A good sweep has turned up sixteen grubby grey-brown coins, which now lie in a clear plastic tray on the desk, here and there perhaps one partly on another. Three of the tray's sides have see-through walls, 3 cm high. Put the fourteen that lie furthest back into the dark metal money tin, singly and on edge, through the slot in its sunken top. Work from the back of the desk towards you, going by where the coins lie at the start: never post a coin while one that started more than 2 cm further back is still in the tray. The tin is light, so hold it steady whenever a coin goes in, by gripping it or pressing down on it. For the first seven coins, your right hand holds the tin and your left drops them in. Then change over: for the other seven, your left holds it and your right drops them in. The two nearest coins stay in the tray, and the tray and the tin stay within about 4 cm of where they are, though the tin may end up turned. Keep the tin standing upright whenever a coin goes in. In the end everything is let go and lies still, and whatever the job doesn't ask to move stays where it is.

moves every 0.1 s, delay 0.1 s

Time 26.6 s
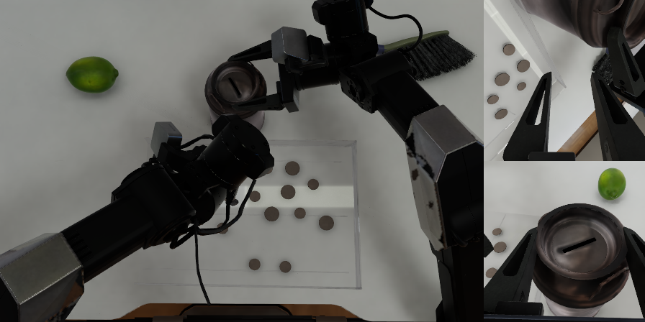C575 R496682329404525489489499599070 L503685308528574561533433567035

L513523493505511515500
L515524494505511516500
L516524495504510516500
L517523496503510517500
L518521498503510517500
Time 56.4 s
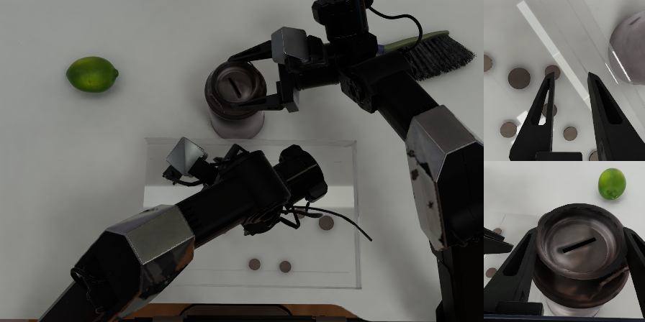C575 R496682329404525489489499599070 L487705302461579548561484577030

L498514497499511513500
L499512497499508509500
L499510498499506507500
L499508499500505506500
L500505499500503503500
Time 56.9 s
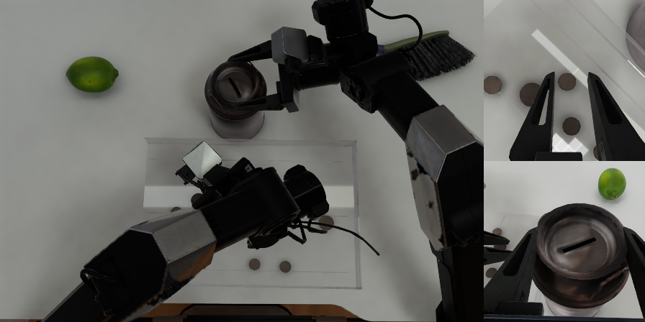C575 R496682329404525489489499599070 L486710301454572552573497568030

L501505499500502501500
L501505500500502501500
L500506500500502501500
L501505500
L501502499
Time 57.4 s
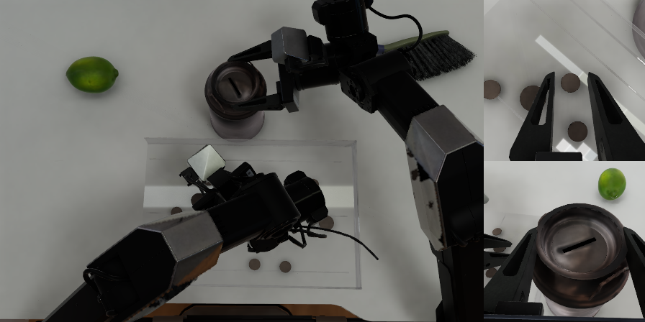C575 R496682329404525489489499599070 L485713300453571553575500566030

hold
hold
hold
hold
hold
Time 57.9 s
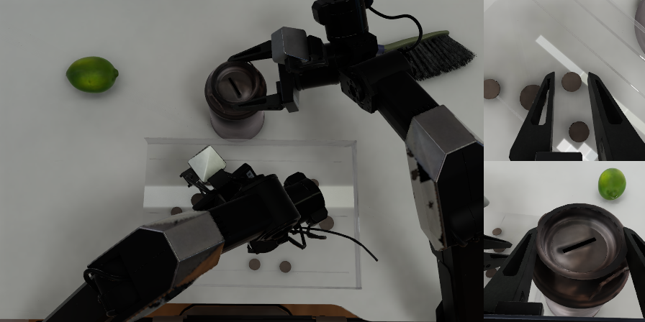C575 R496682329404525489489499599070 L485714300454571553575500566030

hold
hold
L500503500
L500506500
L500507500
L500506500
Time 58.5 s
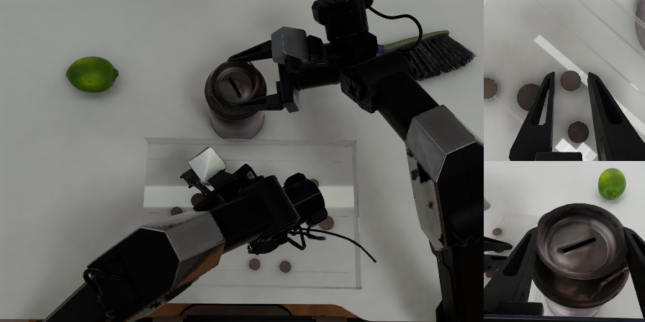C575 R496682329404525489489499599070 L486715300454571553575499566030

L500507500
L499508500
L499507500
L499504500
hold
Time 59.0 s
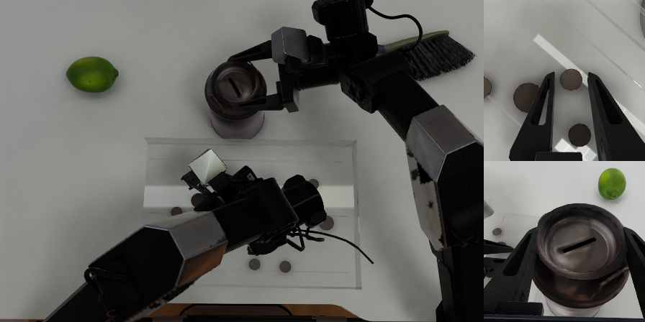C575 R496682329404525489489499599070 L486717300454571554575499566030

hold
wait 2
L500501500500501501480
L500501500500501501480
L500501500500500500488
L500501500499500500493
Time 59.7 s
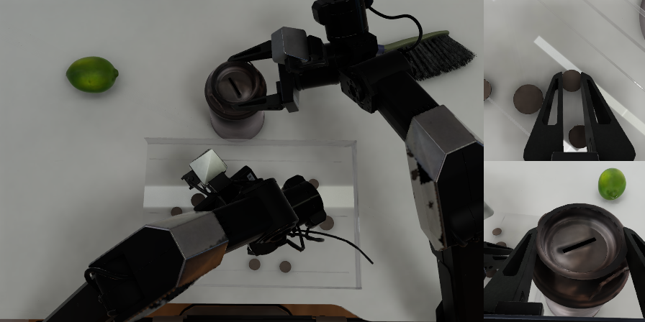C575 R496682329404525489489499599070 L486717300454570554576499565018

L500501500499500500493
L500501500500500500493
L501495500500499499490
L501490500
L502481502499495493490
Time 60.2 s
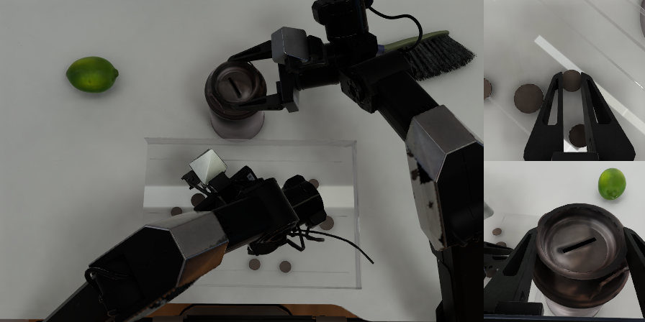C575 R496682329404525489489499599070 L486717300454571553575500566018

L502472504500492488490
L501470507501490485490
L501470506501489483490
L501472506501488483490
L500473507501488483490
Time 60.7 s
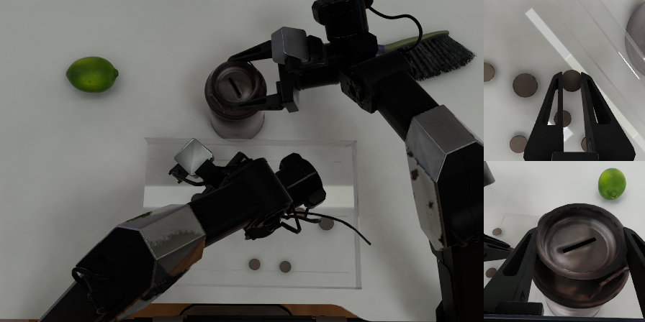C575 R496682329404525489489499599070 L487709301462581545563488576018

L500474507501489483490
L499474507501489483490
L499472507501488483490
L499471507502488483490
L499472508502489483490
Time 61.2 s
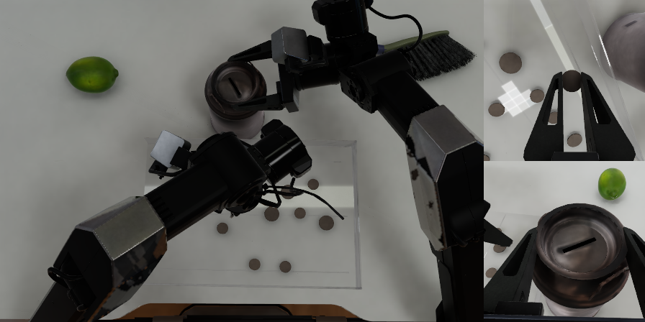C575 R496682329404525489489499599070 L488699303480591537538472588018

L498472508501490482490
L498471510501489482490
L498469511502489482490
L498470511501490482490
L498471511501490482490
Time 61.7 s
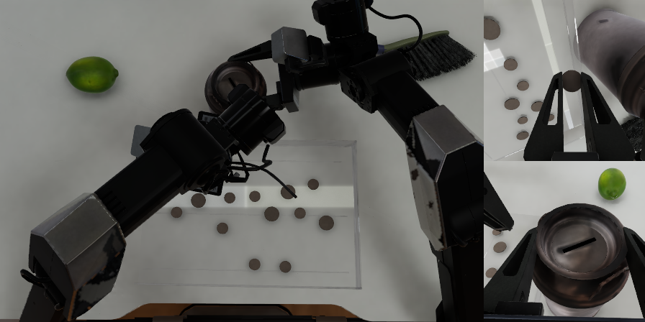C575 R496682329404525489489499599070 L489689307501594534513466593018

L498472512501490482490
L499473512500490482490
L498475513499490483490
L498478514499490483490
L499482514498489484490
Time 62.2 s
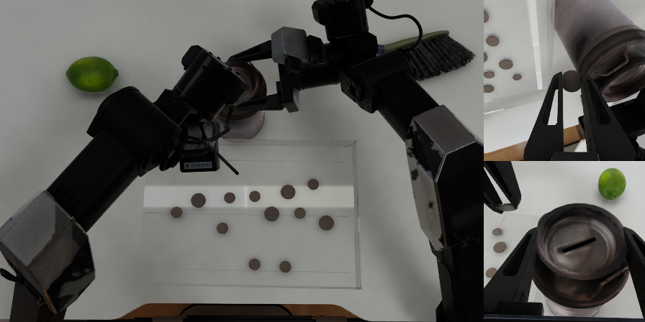C575 R496682329404525489489499599070 L490680312524591533487470594018

L500484515498489484490
L500486515498489484490
L500488516497489485490
L499490515496489485490
L500491517496489485490
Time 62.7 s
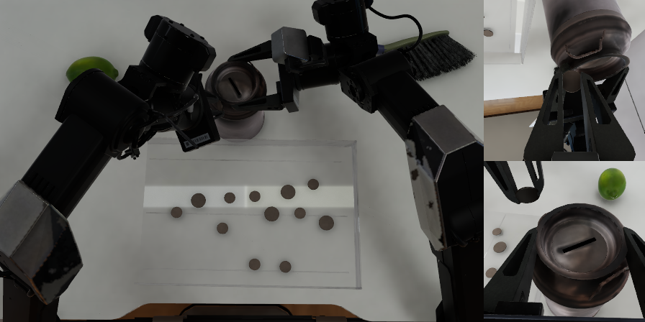C575 R496682329404525489489499599070 L492675319544584533463483591018

L501496518494489486490
L502500518494489488490
L501502513497493493490
L501506508499497497490
L502507504499498499490
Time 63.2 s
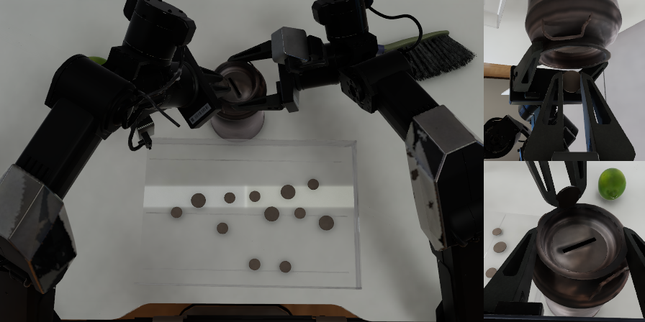C575 R496682329404525489489499599070 L494675326554577534450498586018

L502506504
L502505503499499500490
L502504503
L502504503
L502504503
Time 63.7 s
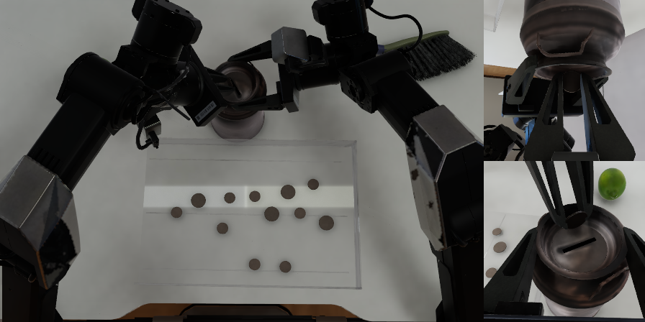C575 R496682329404525489489499599070 L495679327554578532449500586018

L502504502
L500502500
hold
L500497499
L500497499
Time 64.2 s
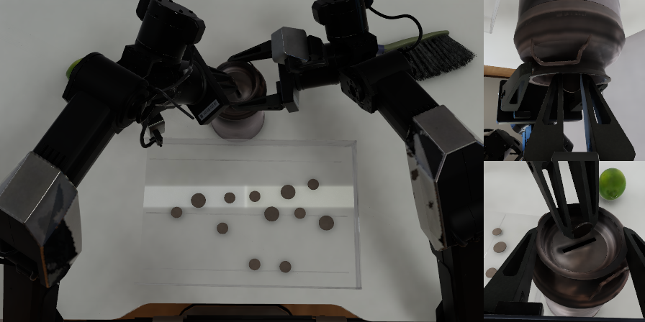C575 R496682329404525489489499599070 L496680328554578533448500586018

L499497499
L499498499
L499498500
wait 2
L501502500
L502505500
L502506499
L501506499
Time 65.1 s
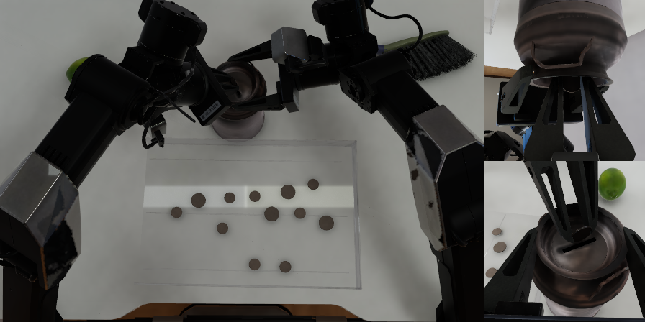C575 R496682329404525489489499599070 L496682328554578533448500586018

L500505500
L500504500
L500504500
L500503500
hold
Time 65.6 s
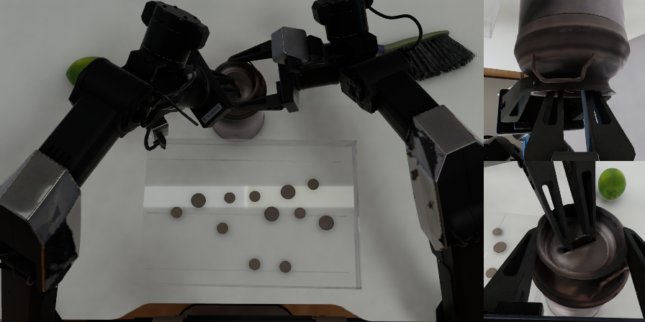C575 R496682329404525489489499599070 L497683328554577533448499586018

hold
hold
L500501500499499500514
L500501500499499500506
hold
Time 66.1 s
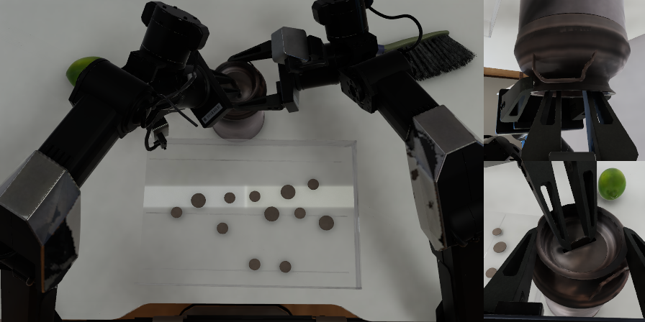C575 R496682329404525489489499599070 L497683328554577534448500585026

hold
hold
hold
hold
L498495499
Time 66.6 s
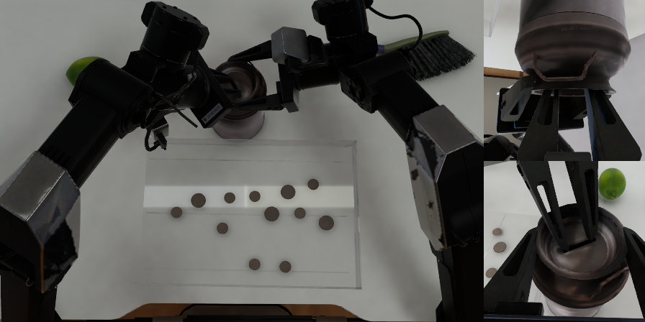C575 R496682329404525489489499599070 L497683328554577533448500585023

L497489498
L493482495503505501500
L491478493507510503500
L488481490508513505507
L489484489508516506507
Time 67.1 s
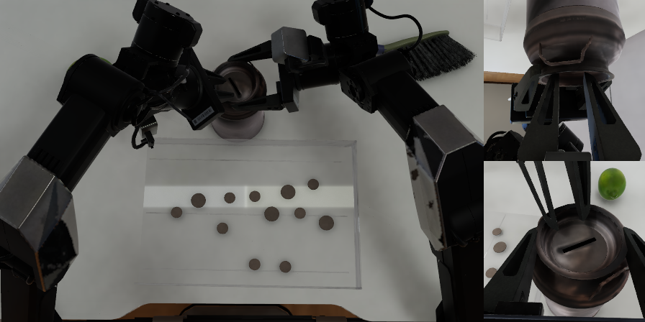C575 R496682329404525489489499599070 L493678325553579531459492591026

L490488488508516507500
L491492489508516508500
L492495487507516508500
L493496488506515508500
L495498487506515509500
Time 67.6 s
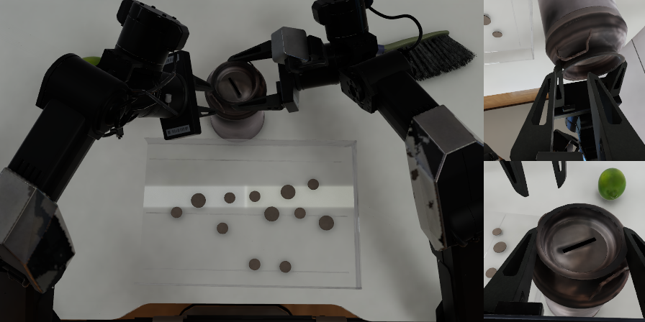C575 R496682329404525489489499599070 L489676319549583525487478597029

L498498487507516509500
L500502486506517510500
L501503486506516511500
L505506486506515511500
L509509486506514512500
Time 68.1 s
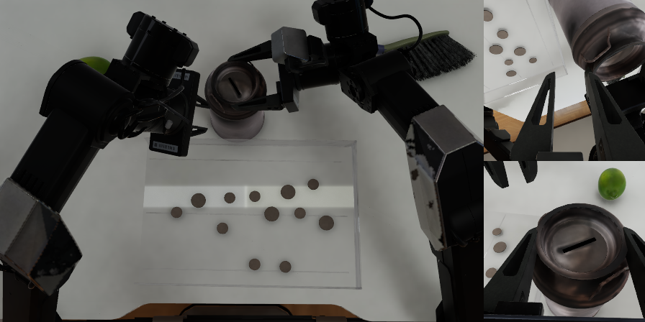C575 R496682329404525489489499599070 L488677312537590523522467592029

L511511485507514513500
L514513484507514514500
L517515485507513514500
L519516486507512514500
L520520486507512515500
